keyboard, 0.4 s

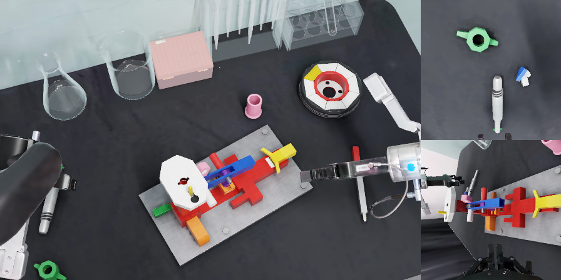R 163 953 394, -90 43 3, 42 84 34, 4. L -279 1005 403, -6 96 28, -99 -9 13, 33. Camera 1089, 0 90 44, 100 0 0

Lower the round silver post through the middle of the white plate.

L> a7 f15 w3
